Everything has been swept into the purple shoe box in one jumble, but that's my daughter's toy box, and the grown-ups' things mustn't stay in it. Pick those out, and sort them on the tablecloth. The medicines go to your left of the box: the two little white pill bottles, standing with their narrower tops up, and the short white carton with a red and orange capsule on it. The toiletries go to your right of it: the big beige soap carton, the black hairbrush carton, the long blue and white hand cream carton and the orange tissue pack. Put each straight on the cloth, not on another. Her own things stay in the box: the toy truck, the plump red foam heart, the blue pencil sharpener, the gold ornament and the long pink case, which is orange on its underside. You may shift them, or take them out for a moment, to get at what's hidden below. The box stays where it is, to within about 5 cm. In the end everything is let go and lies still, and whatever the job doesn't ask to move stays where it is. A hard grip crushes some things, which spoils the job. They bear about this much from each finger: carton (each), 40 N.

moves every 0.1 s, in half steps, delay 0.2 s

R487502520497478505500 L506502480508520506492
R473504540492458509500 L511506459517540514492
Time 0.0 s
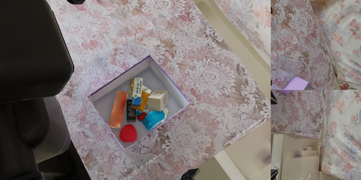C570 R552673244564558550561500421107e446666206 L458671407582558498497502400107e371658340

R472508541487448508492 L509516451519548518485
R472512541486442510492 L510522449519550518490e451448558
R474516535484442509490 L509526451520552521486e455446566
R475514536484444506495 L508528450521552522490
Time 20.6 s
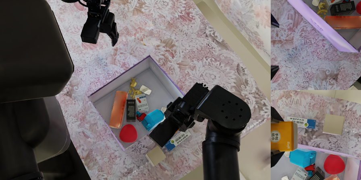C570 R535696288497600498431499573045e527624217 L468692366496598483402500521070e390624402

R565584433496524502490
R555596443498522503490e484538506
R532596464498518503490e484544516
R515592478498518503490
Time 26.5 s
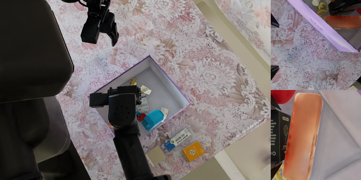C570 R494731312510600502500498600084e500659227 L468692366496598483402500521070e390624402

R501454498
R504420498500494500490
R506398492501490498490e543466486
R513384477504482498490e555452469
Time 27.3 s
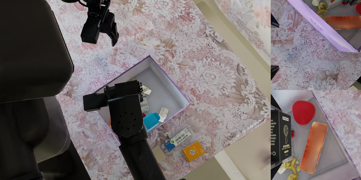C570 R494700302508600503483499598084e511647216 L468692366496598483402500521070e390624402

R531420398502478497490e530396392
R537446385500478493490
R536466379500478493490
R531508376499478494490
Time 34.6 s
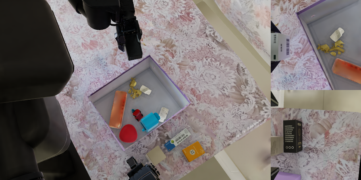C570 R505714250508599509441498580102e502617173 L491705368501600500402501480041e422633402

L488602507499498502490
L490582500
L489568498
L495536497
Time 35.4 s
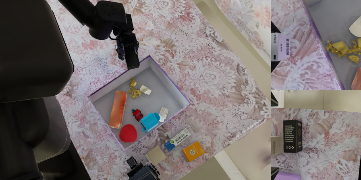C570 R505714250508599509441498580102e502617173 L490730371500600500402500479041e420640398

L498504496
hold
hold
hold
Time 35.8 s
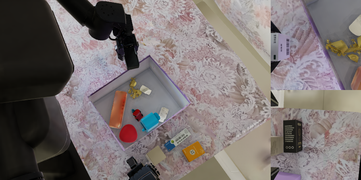C570 R505714250508599509441498580102e502617173 L489730371500600500402500479041e419641397

hold
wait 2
L500508500
L500518500499500502490
L500522500
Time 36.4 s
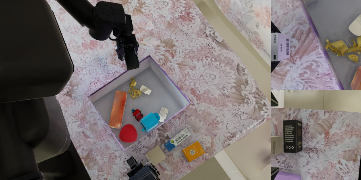C570 R505714250508599509441498580102e502617173 L489731371500600500402500479041e419642397

L500518500
L498510499500500500520
L498504499500500500520
L498502499500500500517
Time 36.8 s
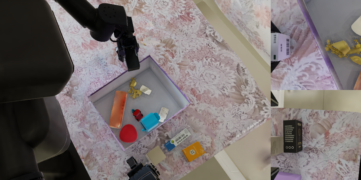C570 R505714250508599509441498580102e502617173 L490734371499600500402499479042e420643396

L498502499500500500505
hold
hold
hold
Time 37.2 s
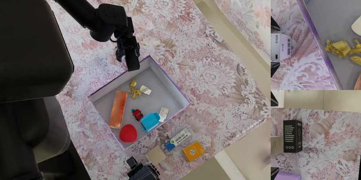C570 R505714250508599509441498580102e502617173 L489734371499600500402499479059e420642397

L498474499499506502500
L498446499499512502500
L507412504499518502500
L509394504499524502500
L521384495498528499500
L527380485498528499500
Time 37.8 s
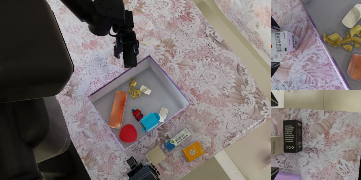C570 R505714250508599509441498580102e502617173 L488719369495600498400495492059e419637400

L541388465497528501500e530486506
L552398451497528501500e551498496
L566428427497528498500
L574450415497528498500
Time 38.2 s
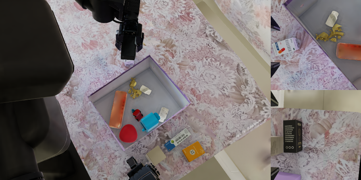C570 R505714250508599509441498580102e502617173 L494698362491600496401492513059e425632401

L567496408496530502500
L565528411496530502500
L548566429498528503505e575512454
L538586444498528503505e560510458
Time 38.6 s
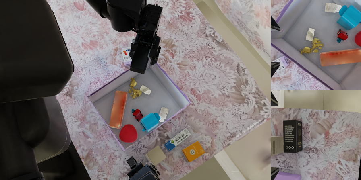C570 R505714250508599509441498580102e502617173 L507696344490599495406492534059e441636395

L519588469499524504500
L509584480499522504500
L502572494501516503500
L497560498501510503500
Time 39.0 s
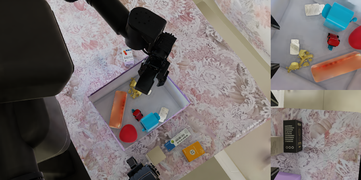C570 R505714250508599509441498580102e502617173 L512713335487599495414491551063e451640387

L496532502
L497510501
hold
hold
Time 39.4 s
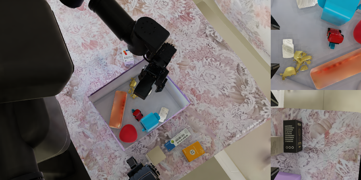C570 R505714250508599509441498580102e502617173 L512721334486599496417490554063e452642384

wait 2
L499520502495500497500
L494540501492500494500
L489550505
L489550502
L492538497
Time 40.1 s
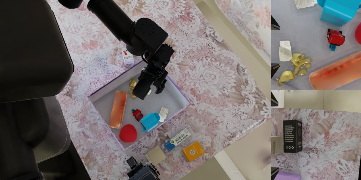C570 R505714250508599509441498580102e502617173 L512727334489599492416495555063e451643383

L492528497
L496514499500500500460
L497506501502500501460
L500502500500500500460
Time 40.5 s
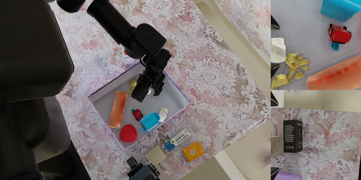C570 R505714250508599509441498580102e502617173 L510733334488599492416494555052e451645382

L500500500500500500460
L500500500500500500460
L499500502500500500460
L499480502500506500490
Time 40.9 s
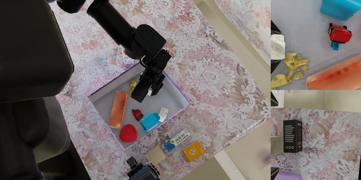C570 R505714250508599509441498580102e502617173 L510733334488599493417494555044e451645382

L500460500500510500490
L502430504502520497490
L503410507502530494490
L494392515502538494490
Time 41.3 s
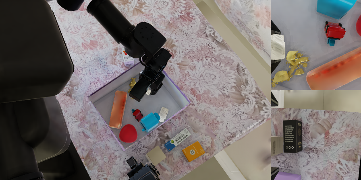C570 R505714250508599509441498580102e502617173 L509726333487599494422494562044e450642385

L484382523502540494490e484458545
L468390536503540492490e467454552
L451404544503540492490
L431436559502540494490
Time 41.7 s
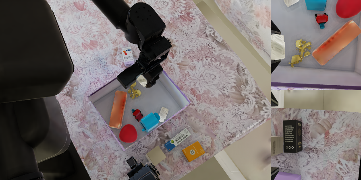C570 R505714250508599509441498580102e502617173 L504705337489599498443496582044e446634393

L418462568502540494490
L410500572503540495490
L410526569503542495490
L410550565504540498490
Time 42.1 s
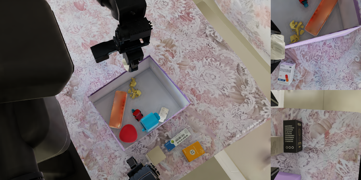C570 R505714250508599509441498580102e502617173 L488697349494600502470497595044e434625403

L415564558504540498490
L424578548503540499490
L433586542503538499490
L452584528503532499490
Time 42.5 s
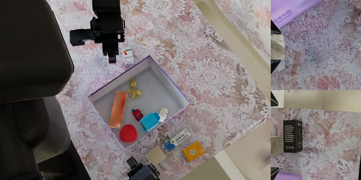C570 R505714250508599509441498580102e502617173 L472710361499600505501495600044e422622407

L466578518503528499490e486530488
L481564507500522500490e496532488
L489554498500514500490
L498528499500506500490
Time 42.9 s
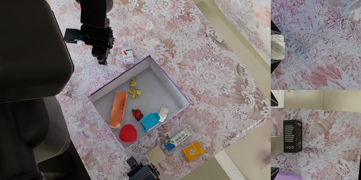C570 R505714250508599509441498580102e502617173 L465726366502600506522494597044e418625406

L497508498
hold
hold
hold
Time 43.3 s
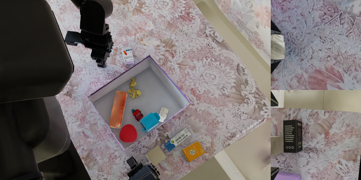C570 R505714250508599509441498580102e502617173 L465730366502600506525494597044e419628405

L503508499
L503518499
L500522500
L496520499
L498510499500500500520
L498504499500500500520
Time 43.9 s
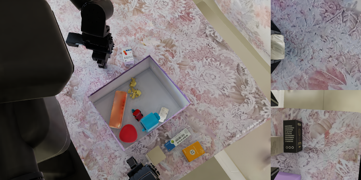C570 R505714250508599509441498580102e502617173 L465733366502600506525493597044e419629404

L497504498500500500517
L498502499500500500505
hold
hold
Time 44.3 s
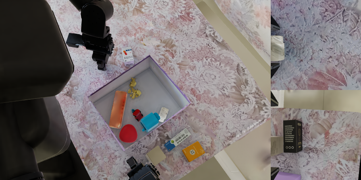C570 R505714250508599509441498580102e502617173 L465733366502600506525493597062e419629404

hold
L498486499502476494500
L499472497503452488500
L496468502503444488500
L496468502503442488500
L496468502503442488500
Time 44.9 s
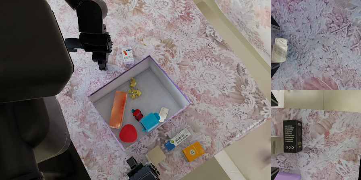C570 R505714250508599509441498580102e502617173 L466729365507599509497491600062e413628405

L493470500503444488500
L493470500503444488490
L492468497502444489490
L489468495503444488486
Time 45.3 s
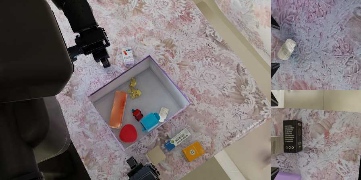C570 R505714250508599509441498580102e502617173 L466723366511598516454491588060e405626405

L487470494503444488491e469514489
L479488488502444489494e472530481
L477504484501442488500
L478520483501444488500
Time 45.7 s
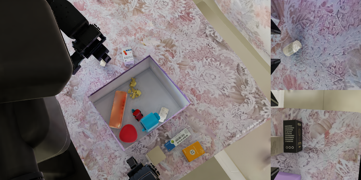C570 R505714250508599509441498580102e502617173 L465717366512596525421494561046e400629403

L483530489501446488500
L487524491501468496500
L492512494499492502500
hold
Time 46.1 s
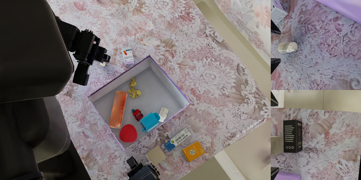C570 R505714250508599509441498580102e502617173 L462721364510595530405501530045e399637398

hold
L499498504
L499498504
hold
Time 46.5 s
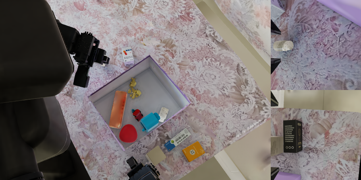C570 R505714250508599509441498580102e502617173 L461722363510595529405500530045e399638397

hold
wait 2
L506518509500496500500
L512536518498492499500
L511544519500494500500
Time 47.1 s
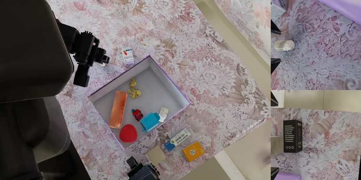C570 R505714250508599509441498580102e502617173 L462723364509595529404500529045e399638397

L508544517
L505536511
L504526508
L503514502500500500460
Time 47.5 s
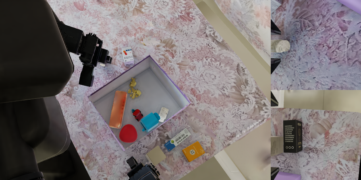C570 R505714250508599509441498580102e502617173 L463731368509595529404500527045e400640396

L503504499500500500460
L503500499498500499467
L503500499498500499475
L500500500500500500475
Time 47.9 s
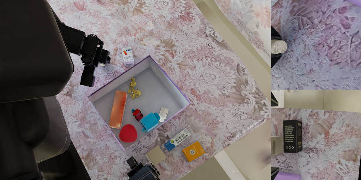C570 R505714250508599509441498580102e502617173 L464733368509595529404501527026e400641395

L500500500500500500475
L501494498478490497490
L501488496454482493490
L500500500500500500490
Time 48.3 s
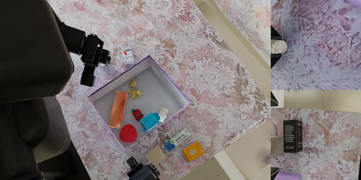C570 R505714250508599509441498580102e502617173 L464732369509595531404501527026e400641396

L500500500500500500490
L499502502493496500490
L504496505
hold
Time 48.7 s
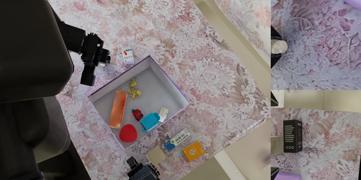C570 R505714250508599509441498580102e502617173 L464732369509596527403502526026e400640396

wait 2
L501488498479494498490
L501476496458486498490
L504466508453484495490
L507466507453484495490
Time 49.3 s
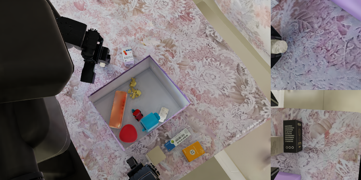C570 R505714250508599509441498580102e502617173 L463731367508599511402505520026e398634399

L508470503453484497490
L512476496452484496490
L513484492452482496490
L514492490453482497490
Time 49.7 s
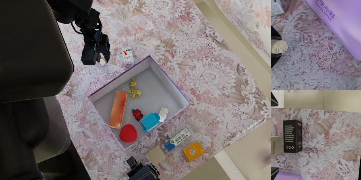C570 R505714250508599509441498580102e502617173 L465724364511596473401513504026e395622405

L513498485452482496490
L514502483451482498490
L512506482451482498490
L513508480449482497490
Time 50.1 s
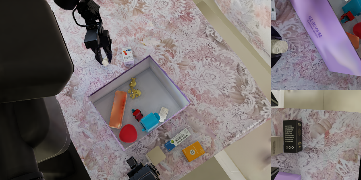C570 R505714250508599509441498580102e502617173 L468722360519579442402513486026e395623404

L509514480448482499490e505580460
L508518481450484500490e509592448
L505526486451482498490
L503532495451482498490
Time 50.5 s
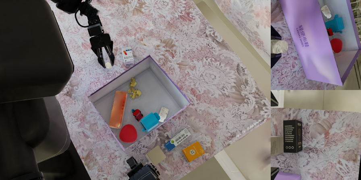C570 R505714250508599509441498580102e502617173 L471723355529551419405507471026e398636398

L498526499473488501490
L501516498494496501490
hold
hold
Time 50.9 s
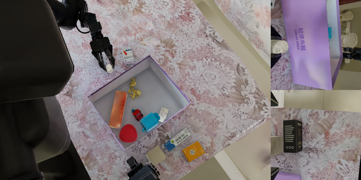C570 R505714250508599509441498580102e502617173 L471727354536533413407500462026e401650389

L504498498
L504498498
hold
hold
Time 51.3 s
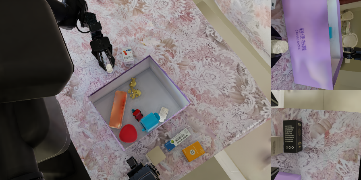C570 R505714250508599509441498580102e502617173 L471727355536533413407500462026e402650388

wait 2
L498508499494500501490
L498518499489500502490
L501522498493498503490
L504518501
L501508503500500500520
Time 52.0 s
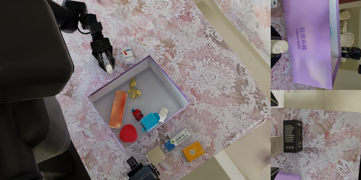C570 R505714250508599509441498580102e502617173 L471729354535529411407497462026e405653385

L499502502501500498520
L501500503501500498517
L501502503500500500505
hold
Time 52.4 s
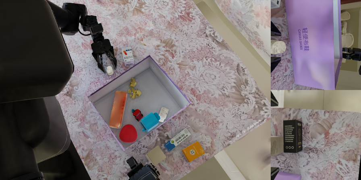C570 R505714250508599509441498580102e502617173 L471730354535529411407498463044e406655383

hold
hold
L495472514511502498500
L489446527521506495500
L483412525533512494500
